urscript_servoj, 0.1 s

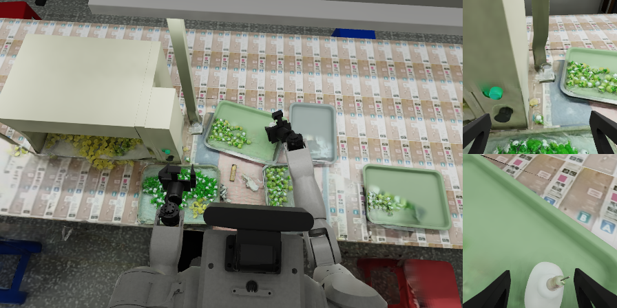R joints -17 -9 14 72 1 -33 22, 734 -113 53, 70 38 -61, 48 -88 0, 56. L joints -30 4 3 -127 4 25 0, 453 252 194, 95 0 -31, 0 -100 -2, 89. Camera 40 46 1297, 40 1 -92, 7 -100 2
servoj([-0.2962, -0.1551, 0.2378, 1.2582, 0.0220, -0.5679, 0.3765]) # right
rq_move(96) # right
servoj([-0.5246, 0.0772, 0.0483, -2.2154, 0.0706, 0.4392, 0.0068]) # left
rq_move(2) # left

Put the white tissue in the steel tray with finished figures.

servoj([-0.2786, -0.1652, 0.2321, 1.2937, 0.0202, -0.5863, 0.3806]) # right
rq_move(91) # right
